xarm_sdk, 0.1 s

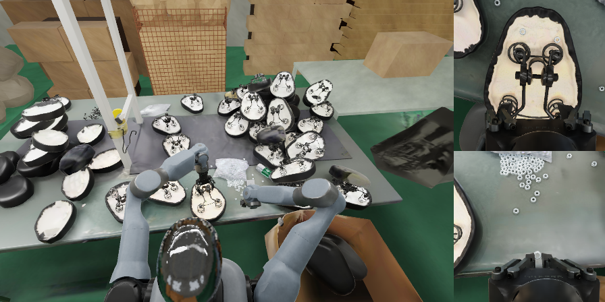R 510 -222 102, 32 1 -95, 3 -100 0, 11. L 575 17 160, -17 -8 -98, 38 -92 1, 74. Camera -128 -61 1224, 70 -4 -71, -3 -100 2
right.set_servo_cartesian([510.0, -221.6, 102.2, 180.0, -18.5, 1.6])
right.set_gripper_position(95)
left.set_servo_cartesian([575.0, 17.0, 160.1, 179.6, 10.8, 22.4])
left.set_gripper_position(613)

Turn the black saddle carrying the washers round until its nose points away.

right.set_servo_cartesian([500.9, -182.4, 99.8, 179.9, -18.0, 1.2])
right.set_gripper_position(0)
left.set_servo_cartesian([572.3, 43.8, 184.3, 179.9, 8.2, 24.1])
left.set_gripper_position(619)
